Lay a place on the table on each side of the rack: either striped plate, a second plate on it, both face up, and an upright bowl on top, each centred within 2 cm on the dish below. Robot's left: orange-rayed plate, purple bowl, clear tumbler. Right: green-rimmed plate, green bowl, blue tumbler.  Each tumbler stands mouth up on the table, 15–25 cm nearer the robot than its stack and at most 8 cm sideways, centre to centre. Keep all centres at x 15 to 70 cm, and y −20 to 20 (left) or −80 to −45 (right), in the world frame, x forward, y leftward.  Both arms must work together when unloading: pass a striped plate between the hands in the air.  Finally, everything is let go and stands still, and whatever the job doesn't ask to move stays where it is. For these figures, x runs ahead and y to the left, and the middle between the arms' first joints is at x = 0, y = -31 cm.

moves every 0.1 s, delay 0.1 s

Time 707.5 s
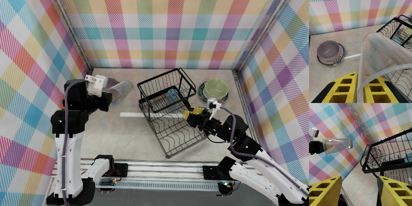C559 R535653334422507562557548567051 L447650352523566572597493476005

R497499515537490467500 L454569518460484502496
R496503512528492474500 L453568514462485500496
R495506509520494481500 L453565511463485498496
R495509508513497486500 L453565508465486496496
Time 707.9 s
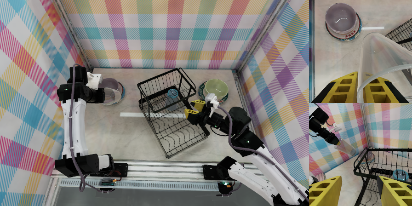C559 R535650336418509557558519580051 L430672362507590543600494496005

R497509510509499489500 L455566505466487495496
R498508512507501490500 L457568499467488493496
R498508512507502491500 L459569495467488492496
R498507513506502492500 L476547491476492493496
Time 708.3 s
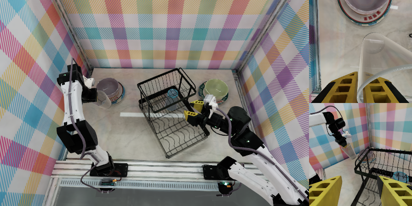C559 R535651335417510555556515581051 L413693368503599515599495512005

R498507513506502492500 L493526488484495494496
R499507513506502492500 L507506486491498494496
R498507513506502492500 L510501487493498494496
R498507513506502492500 L511502487493498494496
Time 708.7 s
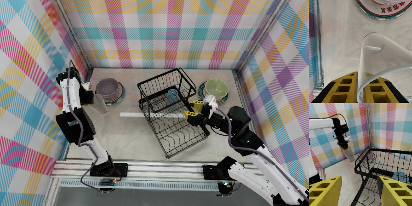C559 R535651335417510555556515582051 L408699368502600508599497515005

R498507513506503492500 L512502486493498494496
R499507513506503492500 L512503486493498494496
R499507514506503492500 L512503486493498493496
R500507515506503492500 L512503486493498493496
R499507514506503492500 L512503486493498493496
R498507513506503492500 L513503487493498493496
R499507513506503492500 L513503487493498493496
R499507514506503492500 L512503487493498494496
R500507515506503492500 L512503487493498494496
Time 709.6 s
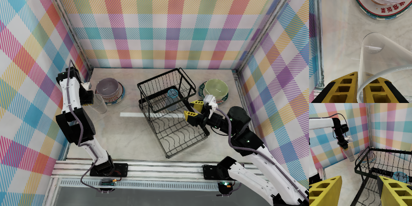C559 R535651335417510555556515582051 L408699368502600508599497515005

R499506514506503492500 L511503487493498494496
R499506513506503492500 L511503487493498494496
R498506513506503492500 L511503487493498494496
R499507514506503492500 L511503487493498494496
R499506514506503493500 L511503487493498494496
R499506515506503493500 L511503487493498494496
R499506514506503493500 L510502489494498494496
R498506514506503493500 L508502492495498495496
R498506513506503493500 L506502495497498496496
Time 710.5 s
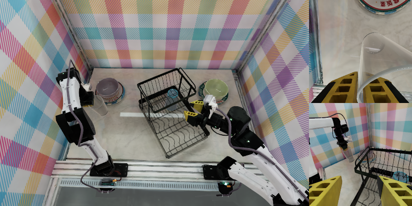C559 R535651335417510555556515582051 L409699365504600503599495516005

R499506514506503493500 L505502498498498497496
R499506514506503493500 L504503499498498497496
R499506514506503493500 L504503499498498497496
R498506513506503493500 L506519499497497497496
R499506514506503493500 L509534501495497497496
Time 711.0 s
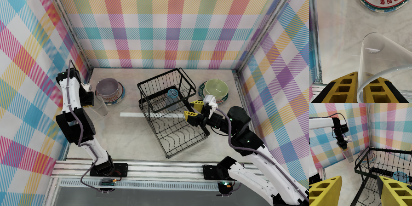C559 R535651335417510555556515582051 L409699365505600503599495516005

R499506514506503493500 L510544499493497497496
R499506514506503493500 L509546500494497497496
R499506514506503493500 L505539502496497499496
R499506514506503493500 L502533502498497499496
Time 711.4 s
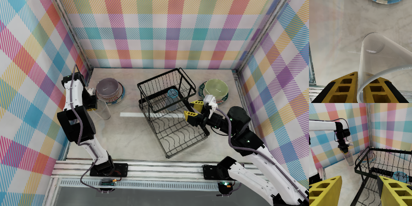C559 R535651335417510555556515582051 L412709363507600496598494518005

R498506513506503493500 L501527503
R498506513506503493500 L501526502
R499506514506503493500 L502522501
R500506515506503493500 L502518500
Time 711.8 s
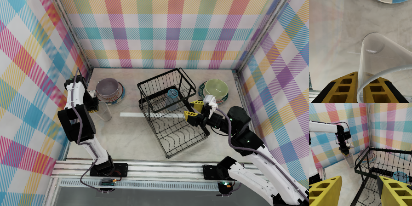C559 R535651335417510555556515582051 L412713364507600497598494519005

R499506515506503493500 L502515500498499499532
R498506513506503493500 L502515499497499499532
R498506514506503493500 L502515498497499499522
R499506514506503493500 L502516497496499499500
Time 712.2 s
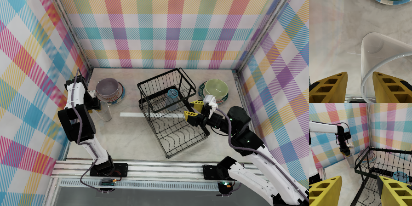C559 R535651335417510555556515582051 L412713364506600498598494519035

R499506515506503493500 L503505496496499499500
R499506514506503493500 L503494495495499499500
R499506514506503493500 L503485496495499499500
R498506514506503493500 L503478495495499499500
R498506513506503493500 L504477493494499498500
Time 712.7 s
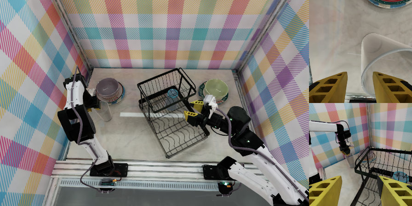C559 R535651335417510555556515582051 L411708366506600500598494519035

R498506514506503493500 L505476490493499498500
R499506514506503493500 L505483491498498504500
R499506515506503493500 L505491493503497510500
R499506514506503493500 L513493492509496519500
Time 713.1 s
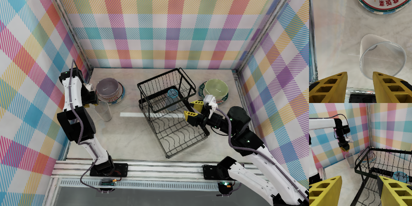C559 R535651335417510555556515582051 L412701366505600501598495519035

R499506514506503493500 L517487494517495527500
R498506514506503493500 L534487496524498529540
R498506514506503493500 L546492498527499528540
R499506514506503493500 L555500495528502521539
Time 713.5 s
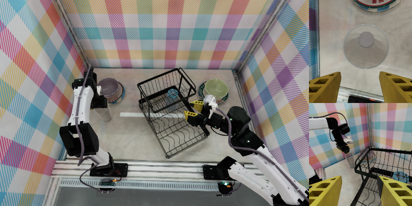C559 R535651335417510555556515582051 L427697359483597518598515514074

R499506514506503493500 L558503494528504515519
R499506514506503493500 L558504490530506508510
R498506514506503493500 L559502488532508503500
R499506514506503493500 L561500486534509496500
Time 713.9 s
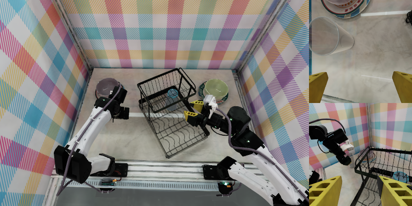C559 R535651335417510555556515582051 L451699350481588544598522499092

R499506514506503493500 L562498486535510490500
R499506514506503493500 L565495489535510486500
R498506514506503493500 L568493492535509483500
R498506514506503493500 L572495499535506484500
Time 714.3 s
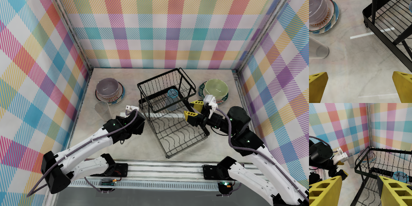C559 R534651335417511555556514582051 L474701340503574568597515479092

R499505512506503493500 L574498503535502486500
R501502510507503494500 L574498511535497489500
R501501510507503495500 L572496515535493490500
R501501510506503495500 L565499521532489490500
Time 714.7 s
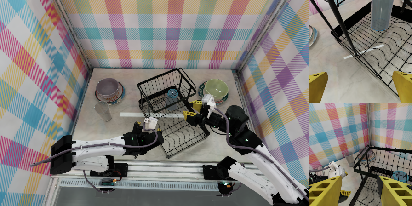C559 R534652336417512555556514582051 L498706337514554583594519471092

R501501510506503495500 L562496525531488488500
R501501510506503495500 L558499536527485486500
R501501510506503495500 L554503544524485485500
R501501510506503495500 L548507556520486483500
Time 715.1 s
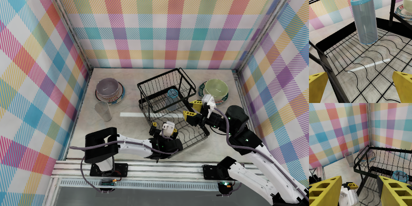C559 R534652336417512555556514582051 L516713342510537592596522481092

R501501508506502495500 L542508565516487481500
R501500507505502496500 L532503575515488479500
R501499504503502498500 L527498578515490478500
R501499503502501499500 L517494553512494483500
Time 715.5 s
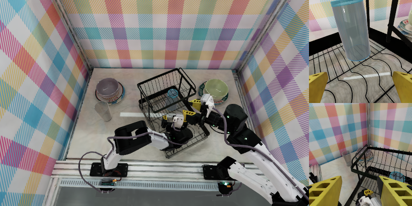C559 R534652337418513556557509582051 L531720365502524597600508496092

R501500503 L510492527509498489500
R501500502 L505491507506500493500
L507494500505501494500
L505497499504500496500
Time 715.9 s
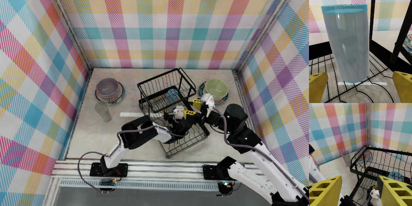C559 R534652338418513556557509581051 L532719373500520598600502499092

L504499499503500496500
L503500498503500497500
L503500499503500497500
L503501499502500497500
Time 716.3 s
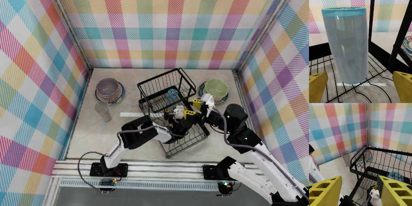C559 R534652338418513556557508582051 L532718373501519598600501499093

L503501498502500497500
L503502498502500497500
L502502498502500497500
L502502498502500497500
L503502498502500497500
L502502498502500497500
L502502498502500497500
L502502498502500497500
L502502499502500497500
L502502498502500497500
